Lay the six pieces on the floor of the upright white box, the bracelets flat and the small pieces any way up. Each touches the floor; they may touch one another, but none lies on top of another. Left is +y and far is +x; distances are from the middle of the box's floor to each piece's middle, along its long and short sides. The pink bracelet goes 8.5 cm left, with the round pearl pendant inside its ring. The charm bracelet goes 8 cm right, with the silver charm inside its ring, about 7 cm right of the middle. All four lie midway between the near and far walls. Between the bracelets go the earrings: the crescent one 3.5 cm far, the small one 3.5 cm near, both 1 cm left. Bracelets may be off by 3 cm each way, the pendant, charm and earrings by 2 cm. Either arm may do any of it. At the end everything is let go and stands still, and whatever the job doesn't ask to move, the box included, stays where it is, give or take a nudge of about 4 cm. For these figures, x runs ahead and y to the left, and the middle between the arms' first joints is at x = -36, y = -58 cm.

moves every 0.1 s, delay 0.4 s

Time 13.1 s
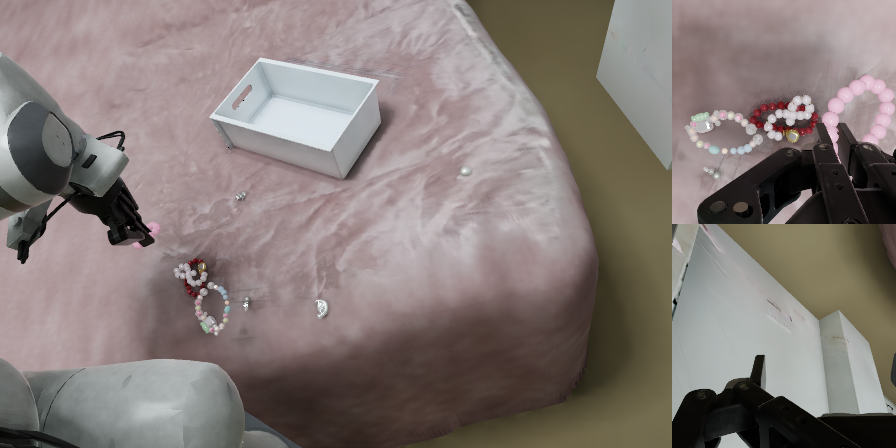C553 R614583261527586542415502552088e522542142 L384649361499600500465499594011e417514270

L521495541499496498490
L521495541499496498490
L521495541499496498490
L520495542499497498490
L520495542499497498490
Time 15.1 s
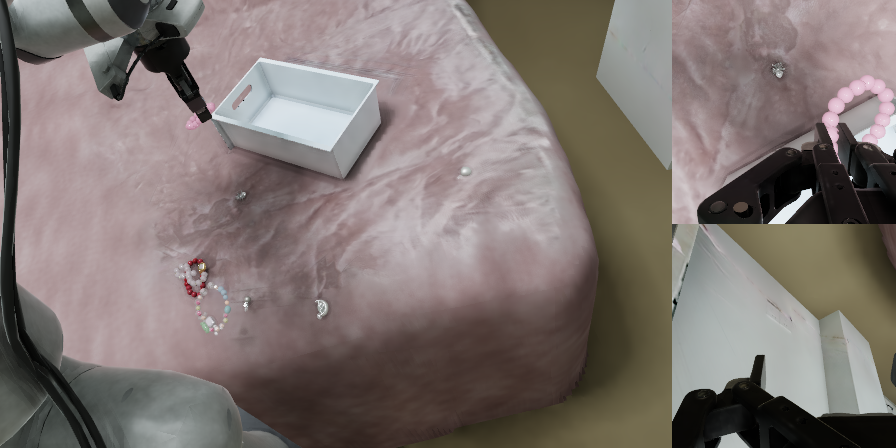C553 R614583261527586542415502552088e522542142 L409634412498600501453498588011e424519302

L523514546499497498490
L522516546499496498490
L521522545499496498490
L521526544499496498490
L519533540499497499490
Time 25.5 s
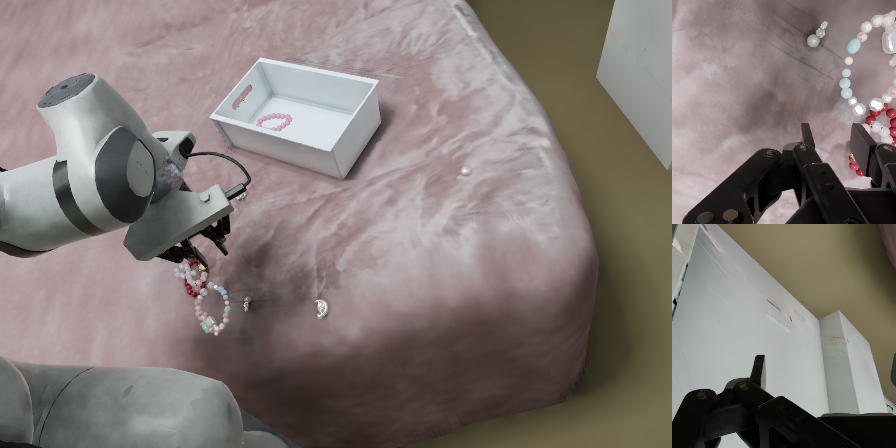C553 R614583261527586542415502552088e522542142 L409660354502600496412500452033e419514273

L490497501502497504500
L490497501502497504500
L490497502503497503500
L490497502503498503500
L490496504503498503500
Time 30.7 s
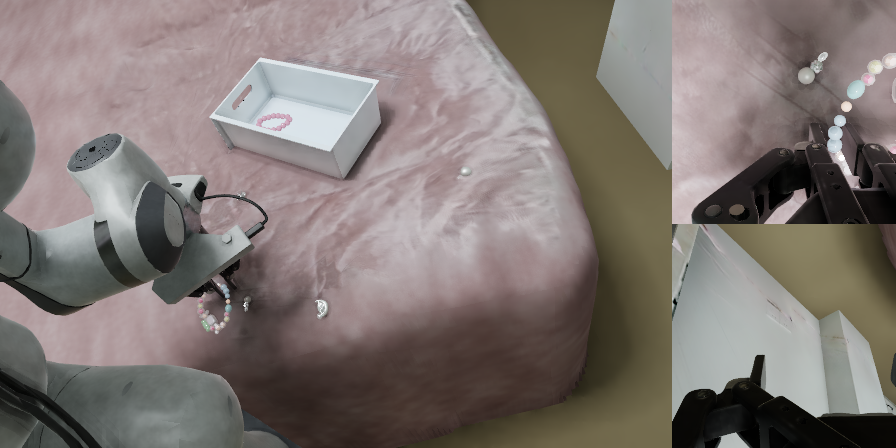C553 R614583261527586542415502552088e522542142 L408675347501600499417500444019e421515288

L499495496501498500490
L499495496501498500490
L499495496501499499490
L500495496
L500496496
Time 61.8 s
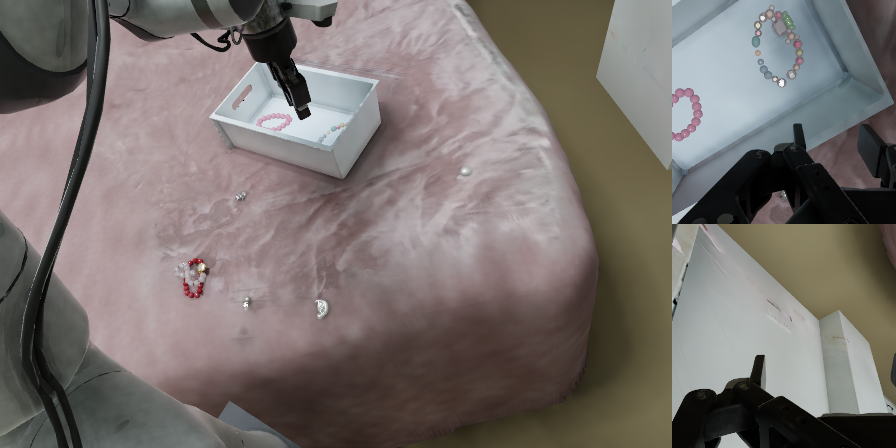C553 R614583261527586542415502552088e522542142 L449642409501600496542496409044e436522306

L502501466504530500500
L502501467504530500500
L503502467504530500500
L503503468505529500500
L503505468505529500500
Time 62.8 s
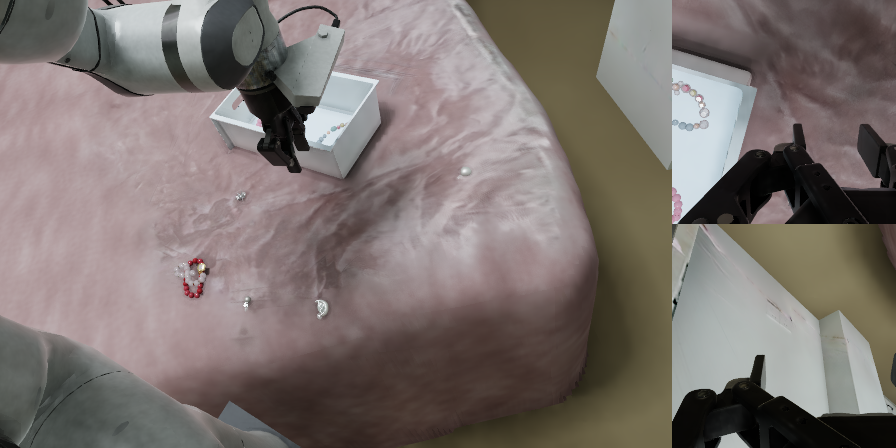C553 R614583261527586542415502552088e522542142 L449645383499600496473496404044e427515288

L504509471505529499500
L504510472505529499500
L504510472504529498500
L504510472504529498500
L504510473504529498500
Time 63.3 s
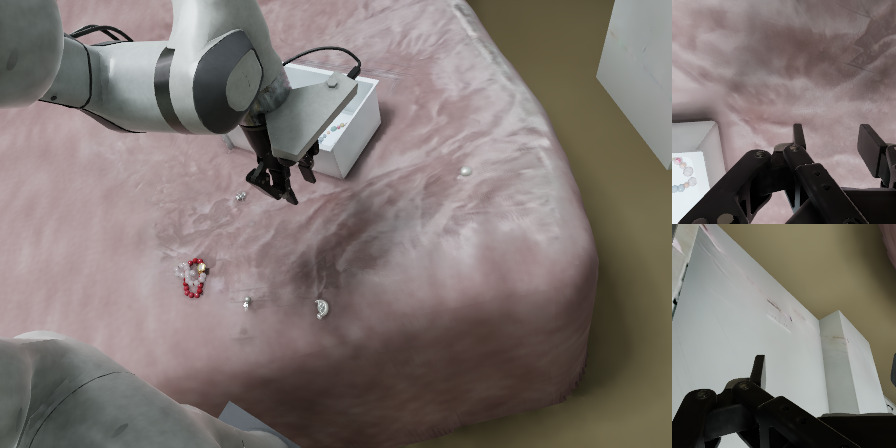C553 R614583261527586542415502552088e522542142 L450648370499600496440496420044e423514280

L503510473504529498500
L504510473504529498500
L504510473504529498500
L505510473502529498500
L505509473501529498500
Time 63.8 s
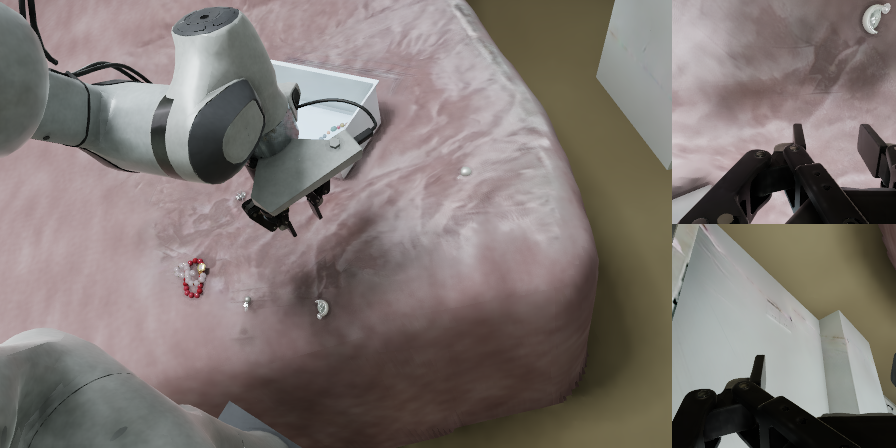C553 R614583261527586542415502552088e522542142 L450654358498600496416496446044e419514275

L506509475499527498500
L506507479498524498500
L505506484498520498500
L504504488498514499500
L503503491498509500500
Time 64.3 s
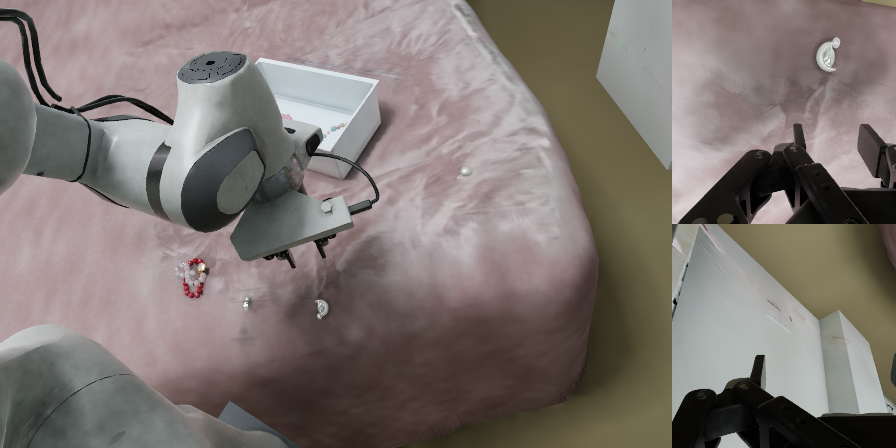C553 R614583261527586542415502552088e522542142 L450659346497600495402496478044e416514270

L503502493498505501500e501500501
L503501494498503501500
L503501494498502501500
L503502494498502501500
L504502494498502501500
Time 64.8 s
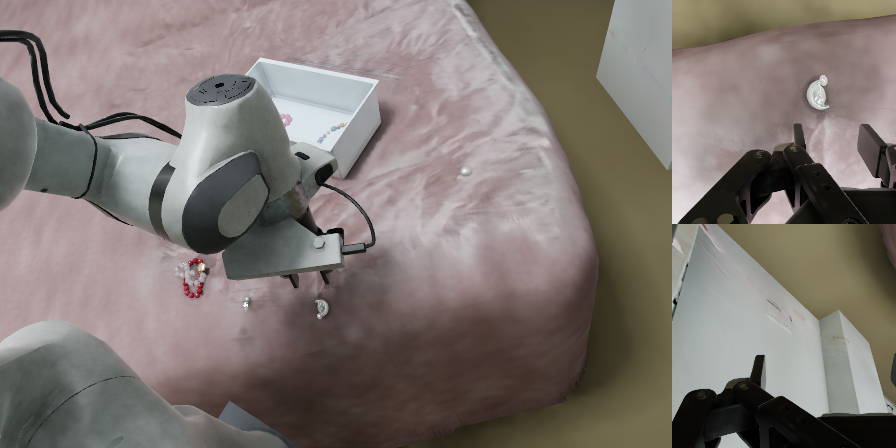C553 R614583261527586542415502552088e522542142 L451662338496599491400496498044e414514270

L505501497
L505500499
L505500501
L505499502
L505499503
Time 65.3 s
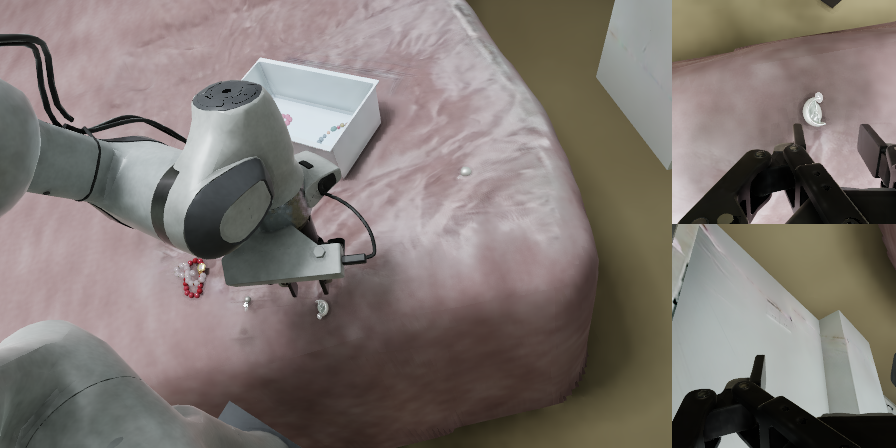C553 R614583261527586542415502552088e522542142 L450663335494599488400494500044e414514270

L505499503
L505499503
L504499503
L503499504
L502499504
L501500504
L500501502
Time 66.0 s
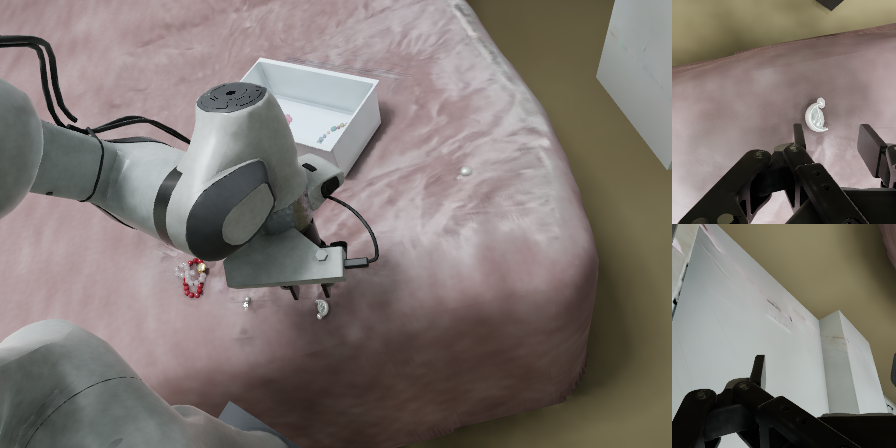C553 R614583261527586542415502552088e522542142 L451663334494599487400494501044e414514270

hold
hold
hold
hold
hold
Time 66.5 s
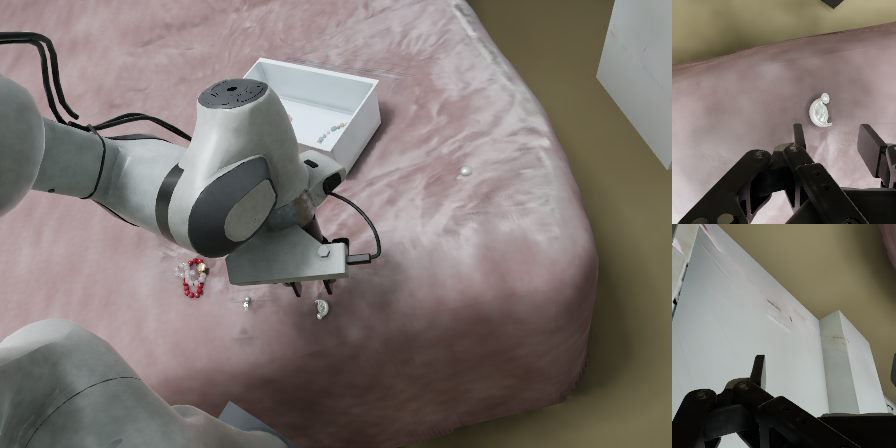C553 R614583261527586542415502552088e522542142 L452663335494599488400494501044e414514270

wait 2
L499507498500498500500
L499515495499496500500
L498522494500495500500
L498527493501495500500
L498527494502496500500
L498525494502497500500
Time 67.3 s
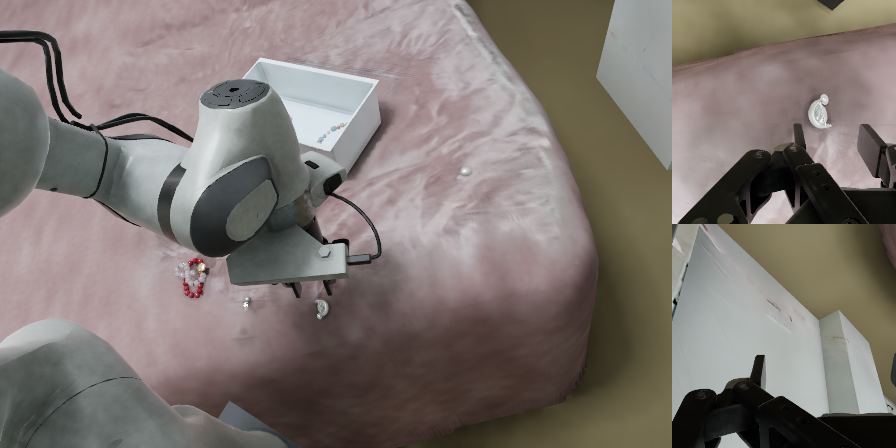C553 R614583261527586542415502552088e522542142 L451663335494599487400494501044e416514272

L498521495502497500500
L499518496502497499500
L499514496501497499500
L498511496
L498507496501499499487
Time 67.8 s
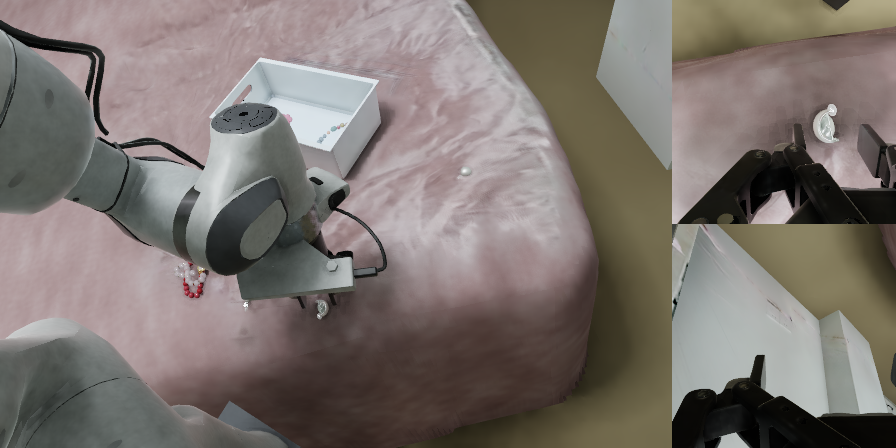C553 R614583261527586542415502552088e522542142 L451671334494599488400494498044e422514279

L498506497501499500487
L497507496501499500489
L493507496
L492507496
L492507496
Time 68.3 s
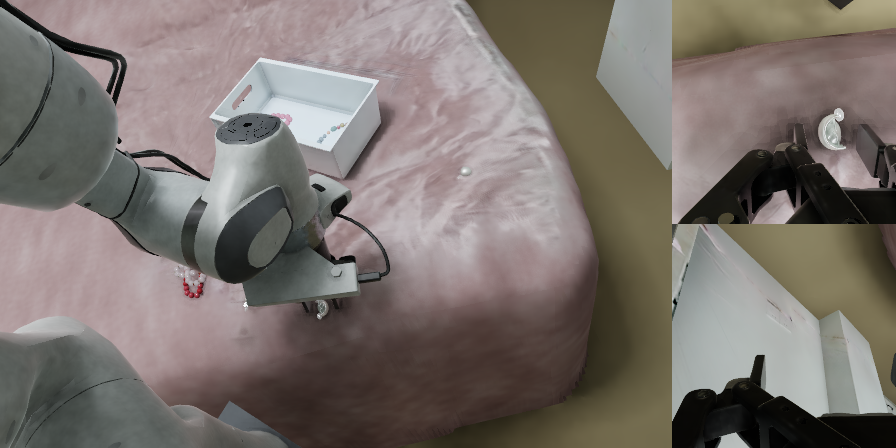C553 R614583261527586542415502552088e522542142 L452673334495599488400494497037e425514282

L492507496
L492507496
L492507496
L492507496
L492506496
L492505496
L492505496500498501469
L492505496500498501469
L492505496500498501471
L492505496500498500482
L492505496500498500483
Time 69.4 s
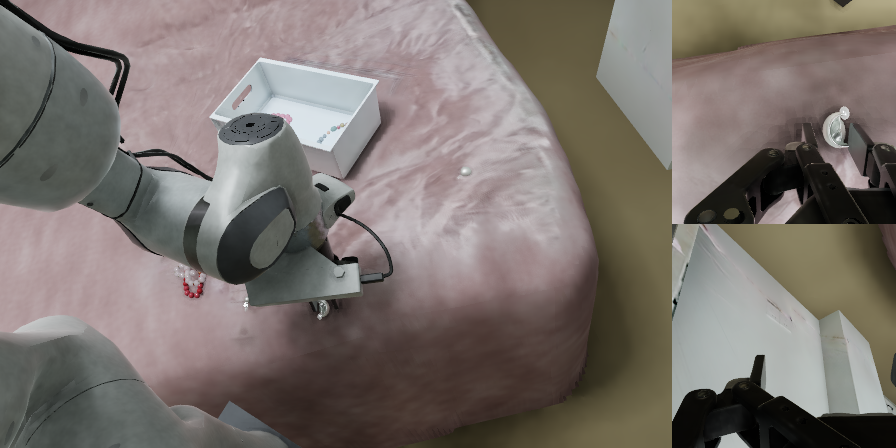C553 R614583261527586542415502552088e522542142 L453673334495599489400495497029e425514282

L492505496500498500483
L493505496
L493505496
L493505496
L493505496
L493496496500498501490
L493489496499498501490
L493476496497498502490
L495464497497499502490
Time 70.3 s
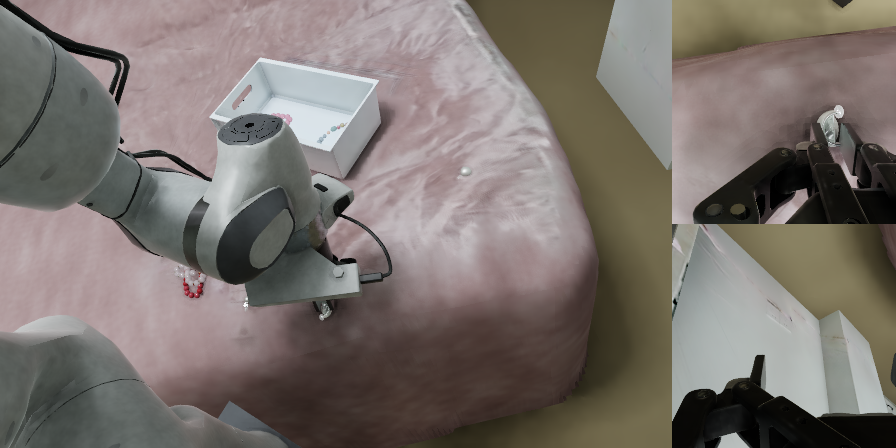C553 R614583261527586542415502552088e522542142 L452673334495599488400495497017e425514283

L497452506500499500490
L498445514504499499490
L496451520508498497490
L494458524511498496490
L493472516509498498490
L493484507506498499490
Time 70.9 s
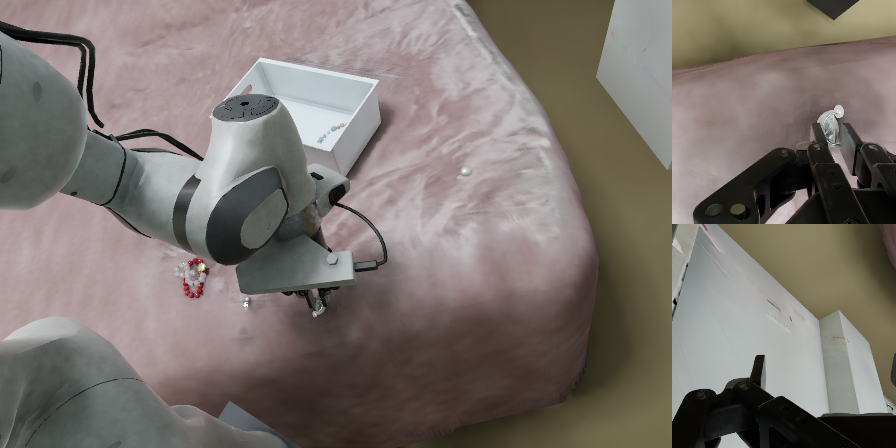C553 R614583261527586542415502552088e522542142 L451667334494599484400493497017e419514276

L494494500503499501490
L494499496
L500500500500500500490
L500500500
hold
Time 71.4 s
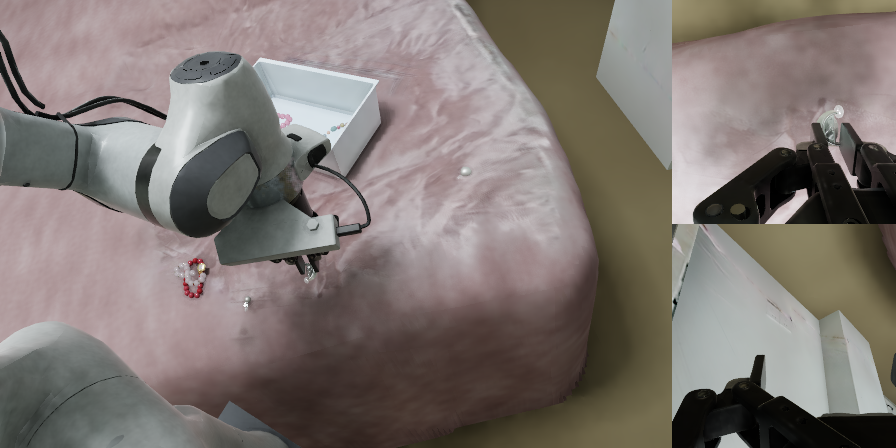C553 R614583261527586542415502552088e522542142 L451656341499600492400498496017e410515265

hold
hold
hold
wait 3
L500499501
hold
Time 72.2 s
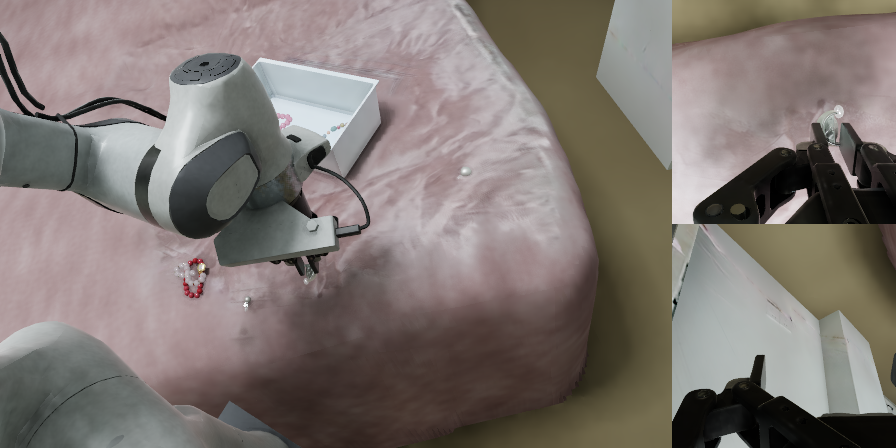C553 R614583261527586542415502552088e522542142 L451656341499600492400498496017e410515265

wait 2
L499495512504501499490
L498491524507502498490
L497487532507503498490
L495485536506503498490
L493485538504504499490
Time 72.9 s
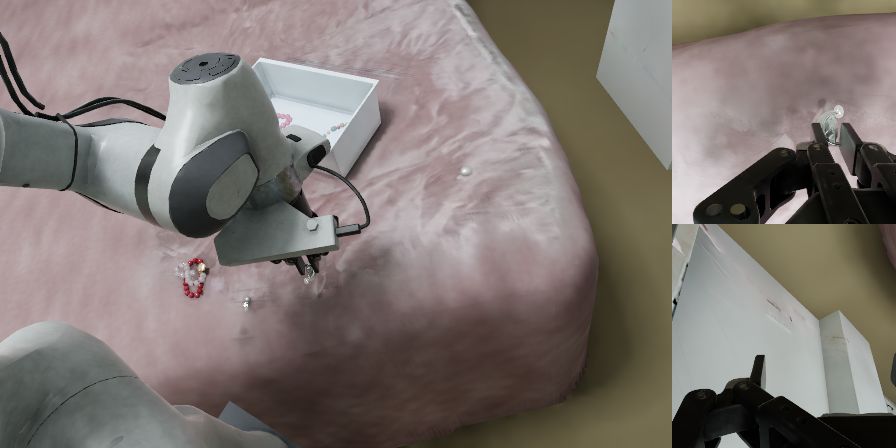C553 R614583261527586542415502552088e522542142 L451656341499600493400499496017e410515265

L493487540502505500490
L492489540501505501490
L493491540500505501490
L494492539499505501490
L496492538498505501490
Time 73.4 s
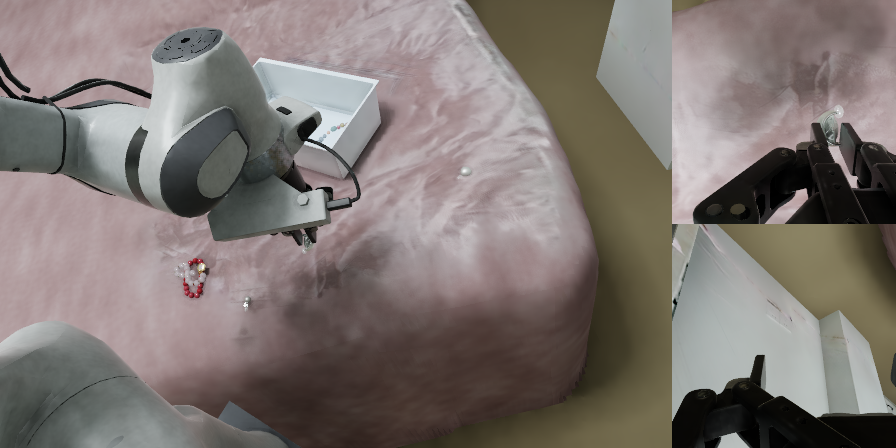C553 R614583261527586542415502552088e522542142 L451650353502600501400502498017e410515266

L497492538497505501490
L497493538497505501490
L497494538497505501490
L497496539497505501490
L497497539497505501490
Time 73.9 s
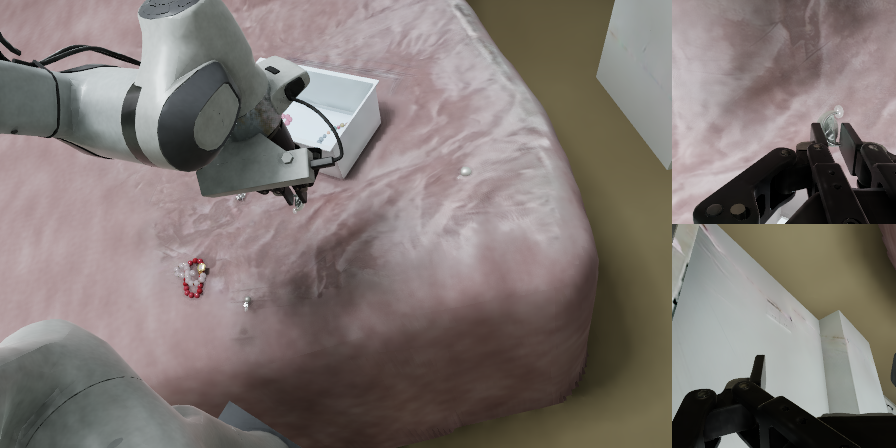C553 R614583261527586542415502552088e522542142 L449645368502600505400502503017e413515272

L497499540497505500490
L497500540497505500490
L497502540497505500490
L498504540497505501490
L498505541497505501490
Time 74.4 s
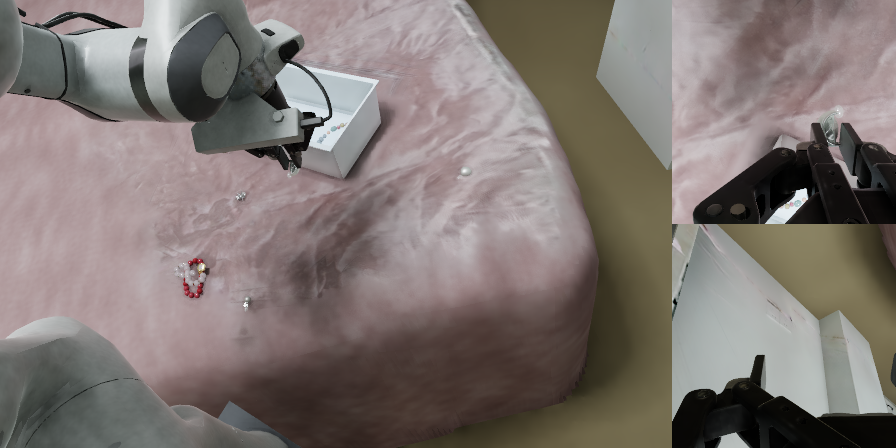C553 R614583261527586542415502552088e522542142 L447641382502600507400502507017e418514280

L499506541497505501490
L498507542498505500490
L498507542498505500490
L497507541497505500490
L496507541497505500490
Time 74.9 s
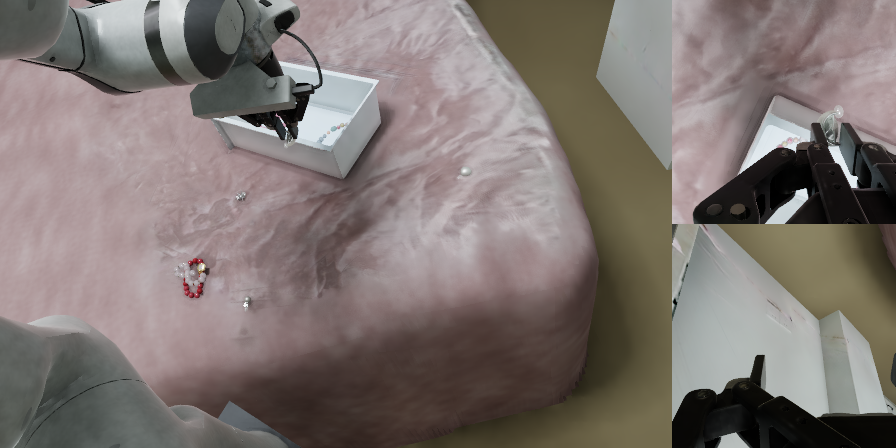C553 R614583261527586542415502552088e522542142 L446639397503600508401502512017e427516290

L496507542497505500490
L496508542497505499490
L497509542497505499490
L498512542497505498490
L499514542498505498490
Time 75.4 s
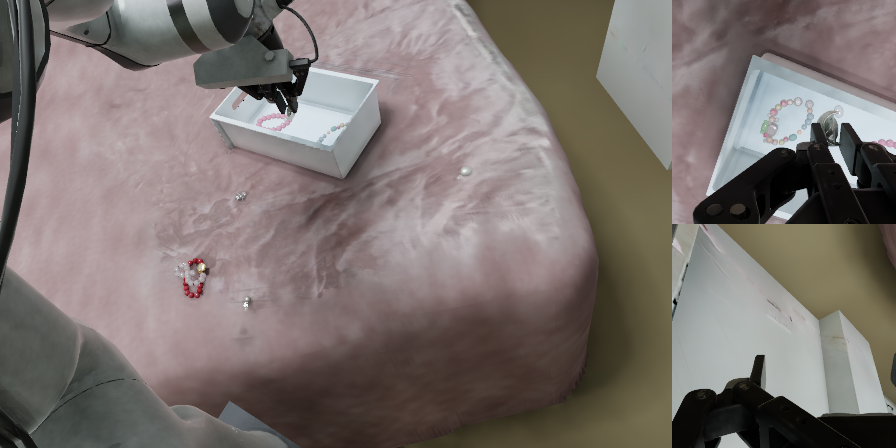C553 R614583261527586542415502552088e522542142 L445639412502600510401501517017e435519301

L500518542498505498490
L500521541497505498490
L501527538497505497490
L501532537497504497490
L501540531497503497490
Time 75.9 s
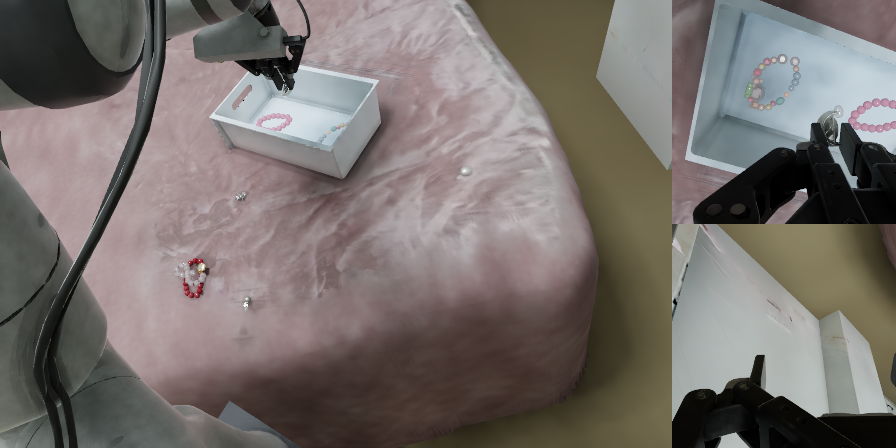C553 R614583261527586542415502552088e522542142 L443639427502599511402499521017e441525311

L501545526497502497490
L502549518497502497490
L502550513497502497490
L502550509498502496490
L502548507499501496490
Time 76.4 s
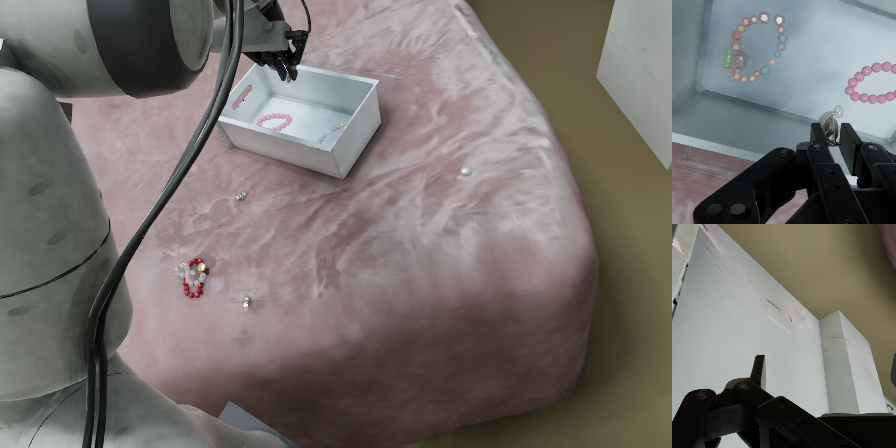C553 R614583261527586542415502552088e522542142 L442646440502599512403499524017e445534322

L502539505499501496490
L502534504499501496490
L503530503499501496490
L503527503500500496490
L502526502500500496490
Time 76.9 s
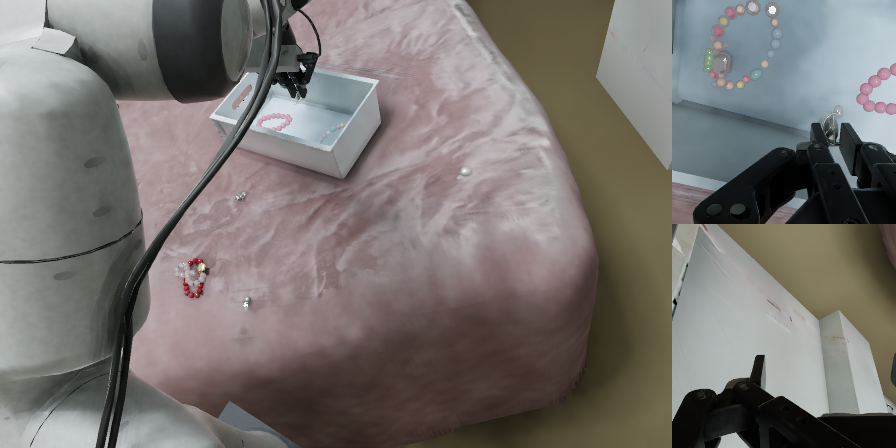C553 R614583261527586542415502552088e522542142 L442660443501600509403499526017e447542330

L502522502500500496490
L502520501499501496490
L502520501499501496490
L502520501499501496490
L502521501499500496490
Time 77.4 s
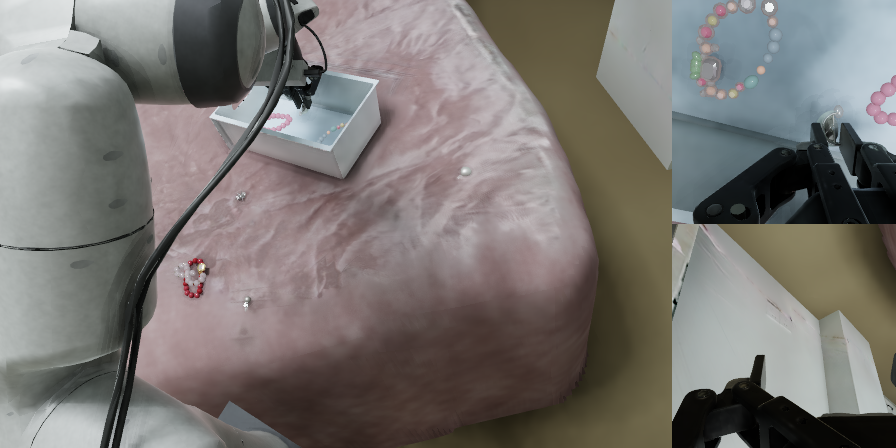C553 R614583261527586542415502552088e522542142 L442667444501600510403498525017e448546333

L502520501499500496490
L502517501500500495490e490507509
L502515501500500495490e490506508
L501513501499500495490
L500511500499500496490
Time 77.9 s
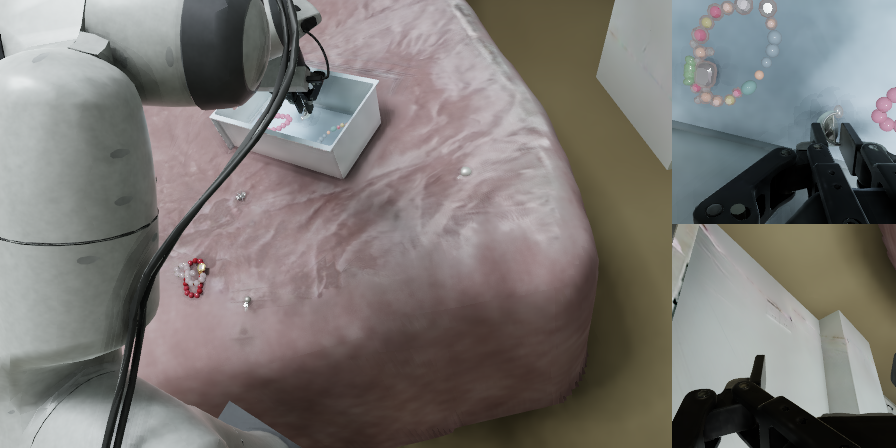C553 R614583261527586542415502552088e522542142 L442670444501600509403498526017e448547334

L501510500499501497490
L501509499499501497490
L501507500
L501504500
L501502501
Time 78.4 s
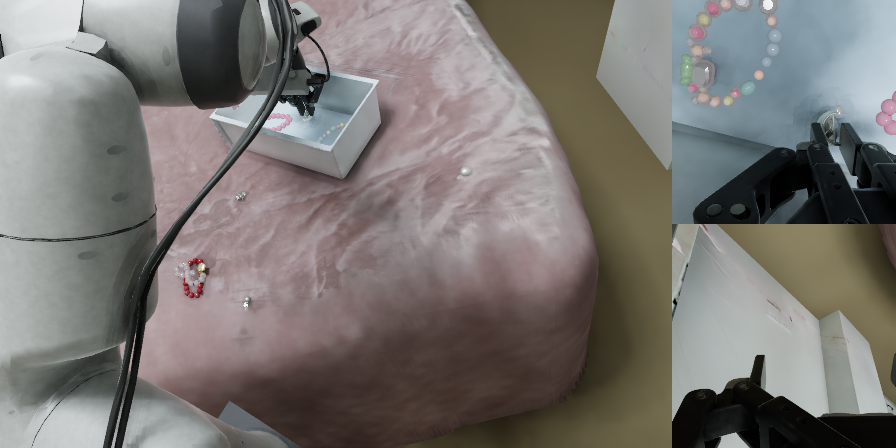C553 R614583261527586542415502552088e522542142 L442672444502600509403500526017e447548335

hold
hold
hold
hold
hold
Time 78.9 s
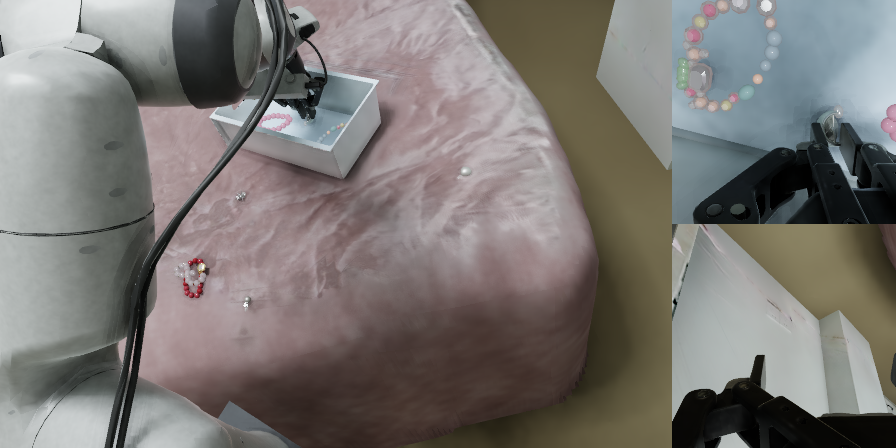C553 R614583261527586542415502552088e522542142 L442674444505599509404502526017e446549336

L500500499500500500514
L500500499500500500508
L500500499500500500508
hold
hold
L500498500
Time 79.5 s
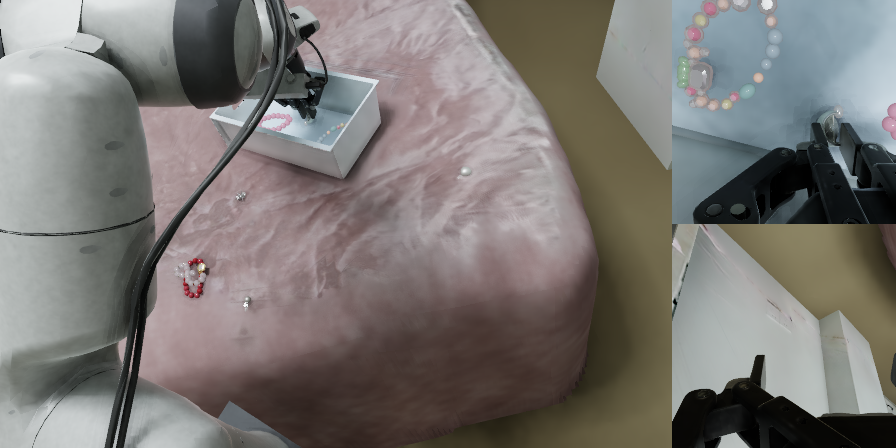C553 R614583261527586542415502552088e522542142 L442674444505599509404502526021e446549336

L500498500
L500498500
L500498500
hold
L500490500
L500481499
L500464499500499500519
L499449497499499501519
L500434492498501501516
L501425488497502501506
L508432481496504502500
